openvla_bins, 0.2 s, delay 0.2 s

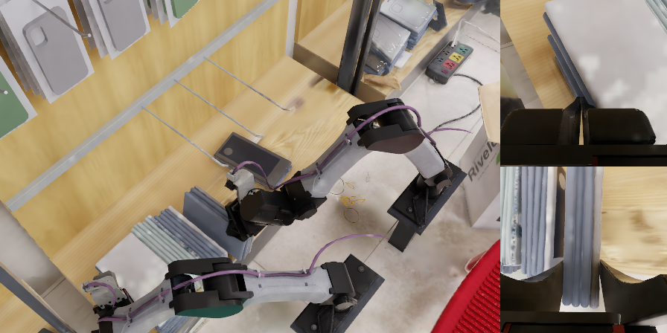R -38 147 1289, -70 7 71, 59 -49 64, 46. L -296 318 1234, -22 -46 86, 92 -40 3, 0. Camera 1274, 0 -54 -84

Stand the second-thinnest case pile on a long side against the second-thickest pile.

125 126 130 126 127 128 77 128 128 128 128 128 128 0
